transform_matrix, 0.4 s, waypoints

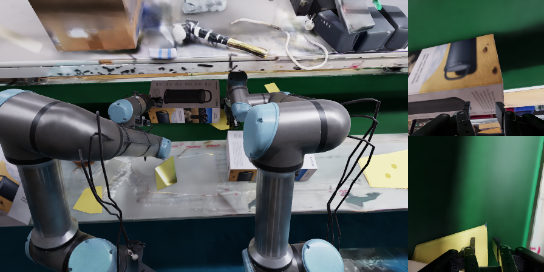R 612 -113 3, 0 0 -100, -97 -24 0, 32. L 672 235 130, 77 -19 -61, 24 97 0, 44. Camera -96 10 972, 56 0 -83, 0 -100 0
right matrix: 0.240 -0.971 -0.002 0.612 -0.971 -0.240 0.004 -0.113 -0.004 0.001 -1.000 0.003; gripper: 0.032
left matrix: -0.595 0.244 0.765 0.672 0.151 0.970 -0.192 0.235 -0.789 0.001 -0.614 0.130; gripper: 0.044

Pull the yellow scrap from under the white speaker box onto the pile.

right matrix: 0.240 -0.971 -0.007 0.612 -0.971 -0.240 0.004 -0.115 -0.005 0.005 -1.000 0.006; gripper: 0.000
left matrix: -0.596 0.243 0.765 0.672 0.150 0.970 -0.191 0.235 -0.789 0.001 -0.614 0.129
